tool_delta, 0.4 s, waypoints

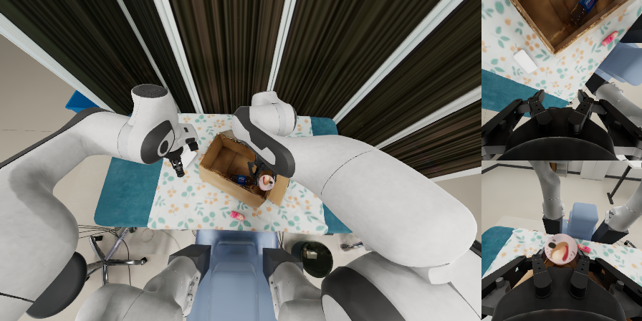R 105 604 147, 9 71 -70, -99 0 -13, 56. L -248 569 196, -16 97 -21, 47 -11 -88, 74. Camera 842, 1 93 36, 100 -1 0

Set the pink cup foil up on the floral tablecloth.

R550474539465499537460 L499501500500500500501
